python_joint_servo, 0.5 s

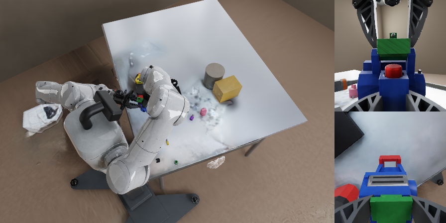R joints 43 -97 -39 -97 -96 -22 -41, 287 144 194, -7 20 -98, -85 -52 -4, 38. L joints -43 39 85 -104 -52 -41 -53, 264 186 135, 52 -85 12, -85 -53 -4, 25. Camera -6 -449 1199, 30 41 -86, 81 -59 0
right.servo_j([0.758, -1.690, -0.676, -1.690, -1.672, -0.376, -0.719])
right.gripper.move(0.038)
left.servo_j([-0.750, 0.672, 1.478, -1.812, -0.901, -0.714, -0.923])
left.gripper.move(0.025)

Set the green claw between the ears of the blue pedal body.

right.servo_j([0.748, -1.694, -0.682, -1.691, -1.678, -0.371, -0.707])
right.gripper.move(0.000)
left.gripper.move(0.000)
